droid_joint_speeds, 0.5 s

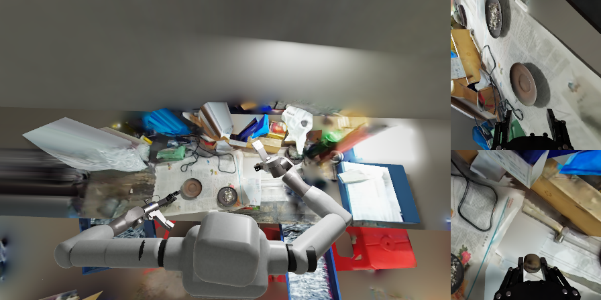R joints 44 49 -65 -99 82 58 -27, 449 -176 119, 32 18 -93, 50 -87 0, 28. L joints 16 81 48 -100 49 -7 22, 273 277 67, 53 -59 -61, -40 46 -79, 60. Camera 36 7 1375, 37 1 -93, 3 -100 1

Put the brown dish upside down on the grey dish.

[0.00, 0.00, 0.00, 0.00, 0.00, 0.00, 0.00, 1.00, -0.16, -0.40, 0.02, 0.24, 0.19, -0.08, -0.17, 0.63]
